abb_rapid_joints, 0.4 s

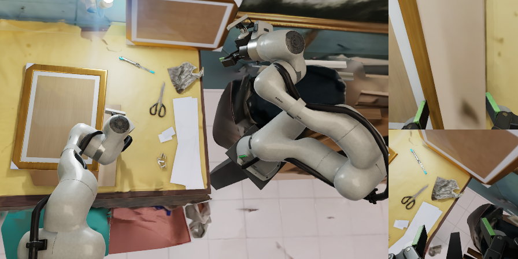R joints -2 -62 -9 -161 -4 126 -4, 347 -532 380, 46 0 -89, -1 -100 -1, 88. L joints -30 43 -21 -97 35 133 -25, 463 -8 21, 14 13 -98, -70 -69 -19, 87. Camera 140 137 1513, 7 -30 -95, -69 -70 17
T_ROB_R: MoveAbsJ [-2.3,-62.3,-8.6,-160.8,-4.2,125.8,-4.4], vmax, fine, tool0;
T_ROB_R: g_MoveTo 87.6;
T_ROB_L: MoveAbsJ [-30.1,43.0,-21.5,-97.0,35.2,132.5,-24.7], vmax, fine, tool0;
T_ROB_L: g_MoveTo 87.2;

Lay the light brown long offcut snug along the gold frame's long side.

T_ROB_L: MoveAbsJ [-30.2,41.4,-22.0,-97.4,34.3,131.1,-24.4], vmax, fine, tool0;
T_ROB_L: g_MoveTo 87.4;
